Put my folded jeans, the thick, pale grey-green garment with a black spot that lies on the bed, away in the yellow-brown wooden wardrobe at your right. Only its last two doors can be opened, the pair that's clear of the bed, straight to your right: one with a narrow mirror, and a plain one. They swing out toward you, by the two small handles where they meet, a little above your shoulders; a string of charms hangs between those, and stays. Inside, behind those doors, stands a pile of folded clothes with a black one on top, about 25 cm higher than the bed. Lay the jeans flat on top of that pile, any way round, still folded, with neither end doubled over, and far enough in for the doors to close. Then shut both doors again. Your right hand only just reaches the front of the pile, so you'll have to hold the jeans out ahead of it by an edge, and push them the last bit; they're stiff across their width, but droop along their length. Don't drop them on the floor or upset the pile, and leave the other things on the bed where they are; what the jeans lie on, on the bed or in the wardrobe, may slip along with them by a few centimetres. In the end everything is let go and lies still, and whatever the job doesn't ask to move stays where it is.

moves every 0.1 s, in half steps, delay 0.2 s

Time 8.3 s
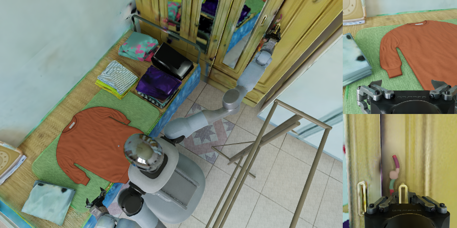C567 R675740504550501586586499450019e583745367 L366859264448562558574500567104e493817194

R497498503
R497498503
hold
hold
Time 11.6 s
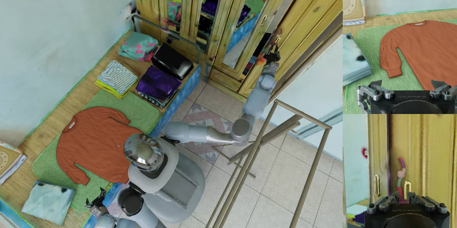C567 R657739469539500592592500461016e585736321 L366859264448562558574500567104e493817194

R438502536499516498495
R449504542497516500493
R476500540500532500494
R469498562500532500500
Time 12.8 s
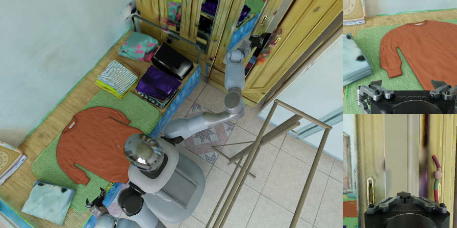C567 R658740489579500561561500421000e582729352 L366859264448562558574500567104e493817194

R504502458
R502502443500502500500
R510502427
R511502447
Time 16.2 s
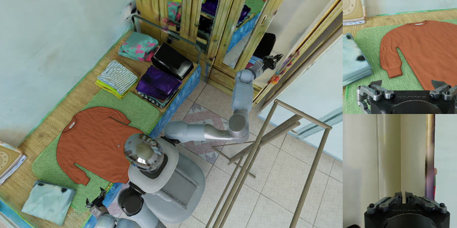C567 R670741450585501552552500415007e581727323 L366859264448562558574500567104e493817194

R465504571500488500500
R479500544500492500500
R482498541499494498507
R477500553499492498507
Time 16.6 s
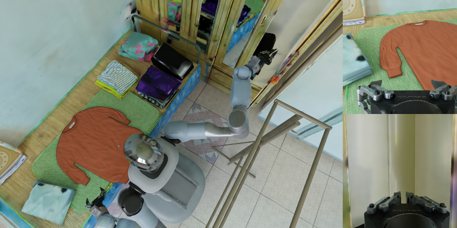C567 R664742460582501558558500418011e583728329 L366859264448562558574500567104e493817194

R464504572500488500505
R480500542502492499500
R482498541502492499507
R477500553500492500507
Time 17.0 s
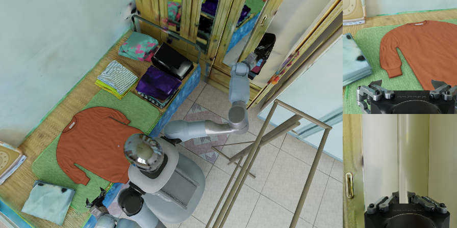C567 R659743470578500563563500422018e583729335 L366859264448562558574500567104e493817194

R465504571500488500505
R479500544500492500500
R484498540502494499507
R477500553502492499507
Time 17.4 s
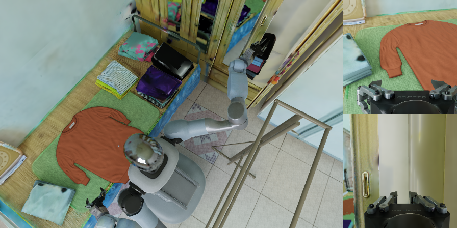C567 R654744481574501568568500426024e584730341 L366859264448562558574500567104e493817194

R465504571499488498505
R482498541499492498500
R486498540502494499506
R485500557502492499506
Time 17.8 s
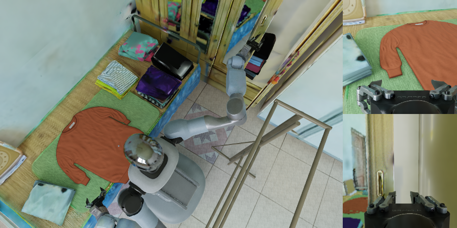C567 R649744491569501572572499431031e584732348 L366859264448562558574500567104e493817194

R475504567500490500500
R496500564500494500500
R507496567500494500500
R508498550
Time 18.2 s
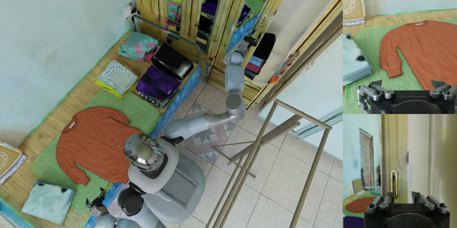C567 R646745503565500576576500435036e583734356 L366859264448562558574500567104e493817194

R526494538
R533494540
R529496535
R529494525
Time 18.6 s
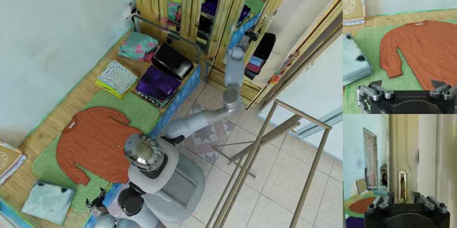C567 R649746514563501578578500437036e581738366 L366859264448562558574500567104e493817194

R525494521
R520496517
R516496516
R510496509
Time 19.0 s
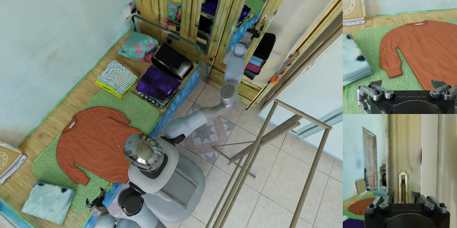C567 R654746518563501577577500437036e579741373 L366859264448562558574500567104e493817194

R508498509
R508498509
R507498512
R510498512
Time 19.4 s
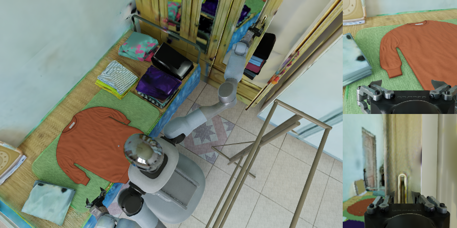C567 R656745520563501577577500437036e578742376 L366859264448562558574500567104e493817194

R508498509
R504498505502500499464
R501498502502500499464
R498500501500500500475
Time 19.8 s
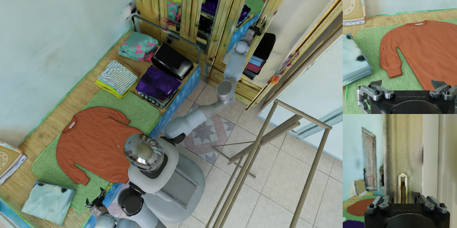C567 R658745522563500577577500437025e577744379 L366859264448562558574500567104e493817194

R500500500499500498482
R500500500499500498482
R498500501500500500482
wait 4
R486500483500508500490
R470500467500516500490
R454502457500520500490
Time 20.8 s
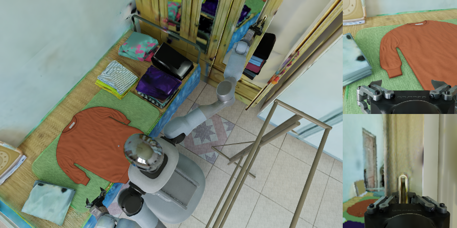C567 R657745521565500576576500435019e577742378 L366859264448562558574500567104e493817194

R446502454500522500490
R448502460498520501490
R447502464498520501490
R441502463500522500490
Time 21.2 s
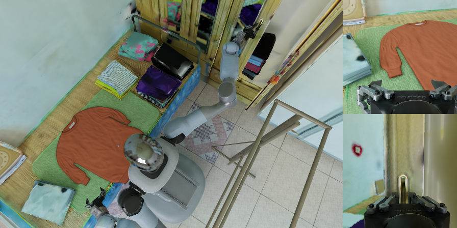C567 R647745512577500564564499423019e577738374 L366859264448562558574500567104e493817194

R445502468500520500490
R443500472500522500490
R436500473501524502490
R441500476501520502490
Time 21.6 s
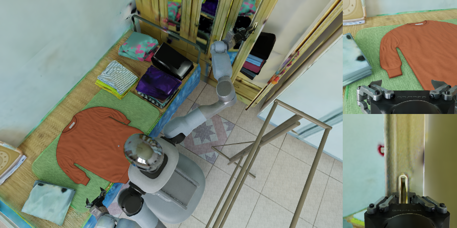C567 R636745505586500551551499414019e575735376 L366859264448562558574500567104e493817194

R470500489500510500514
R493500498500502500512
R500500500500500500510
hold
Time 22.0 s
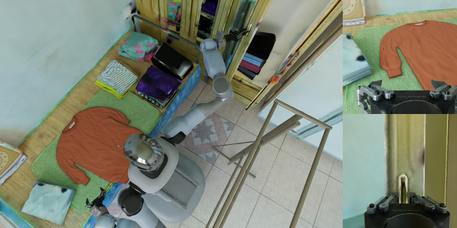C567 R629745502591500542542499409027e573735380 L366859264448562558574500567104e493817194

hold
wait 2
R488500473500486500496
R475500448500472500500
R477502447498476501500
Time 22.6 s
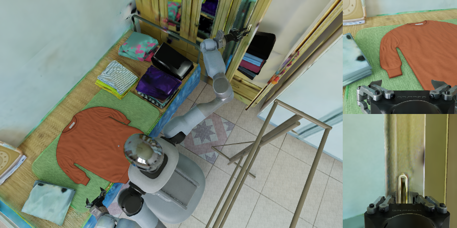C567 R628745501589499546546499411029e574733375 L366859264448562558574500567104e493817194

R494514455497474503483
R521512454500470503484
R542502441501476502489
R544506459500470500493e517502395
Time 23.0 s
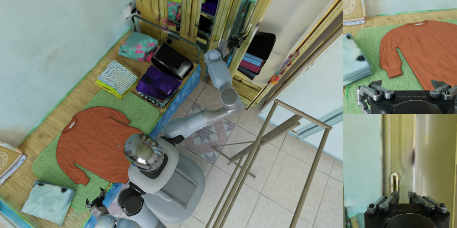C567 R629744490578500562562499422013e580729354 L366859264448562558574500567104e493817194

R550508469500462500495e514514398
R567504483500464500492
R566504508498466501500
R558500532501472502500
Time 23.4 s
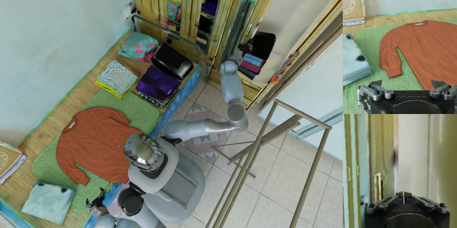C567 R637745485559500581581499441000e584731337 L366859264448562558574500567104e493817194

R557496546503480500500
R535500539500488500500
R510498528
R487496529
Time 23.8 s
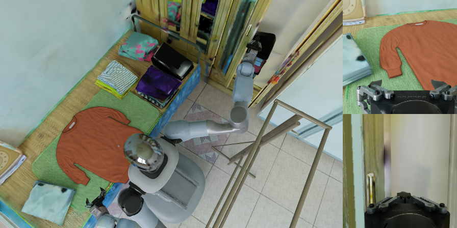C567 R645745493543501590590499457000e586736338 L366859264448562558574500567104e493817194

R462502526
R461500509
R451498494
R440498487
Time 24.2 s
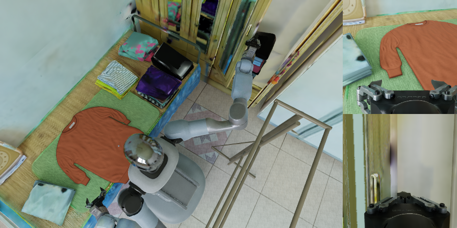C567 R641745497544500590590499456000e586736340 L366859264448562558574500567104e493817194

R424512490
R414524493
R421528498498492501500
R419532502498492501500
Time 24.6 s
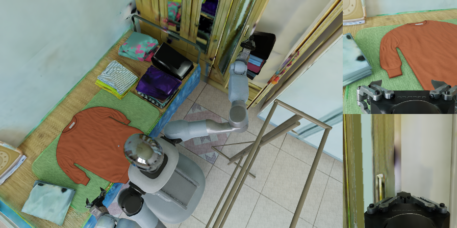C567 R632746492546499589589500454000e586734337 L366859264448562558574500567104e493817194

R418532501500494500500
R426530499
R426530505498494501500
R424530506
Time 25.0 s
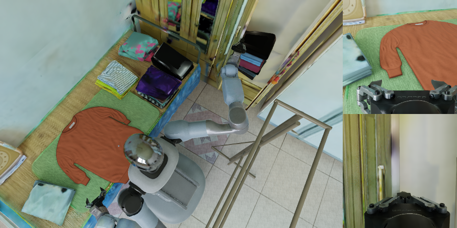C567 R618751492544500590590500456000e585734335 L366859264448562558574500567104e493817194

R430526506
R424528511499494498500
R421528514499494498500
R428528513500494500500
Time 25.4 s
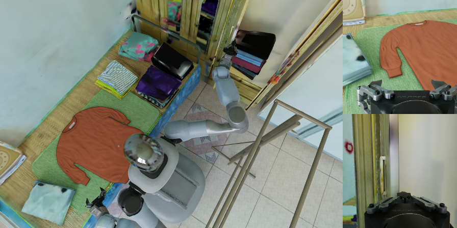C567 R606756492543499590590500457000e585734337 L366859264448562558574500567104e493817194

R429528518500494500500
R430530519
R434526518
R433524522498494501500
